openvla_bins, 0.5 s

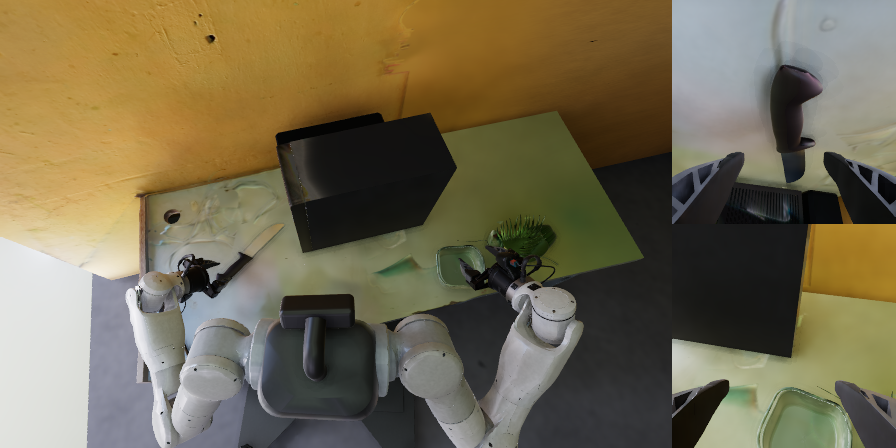R 365 87 967, -33 -44 84, 91 -39 16, 82. L -360 149 1170, 45 -12 89, -71 -65 27, 62. Camera 1197, -2 -39 -92

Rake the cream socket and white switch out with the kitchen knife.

128 128 128 128 128 128 255 129 129 130 127 130 123 188
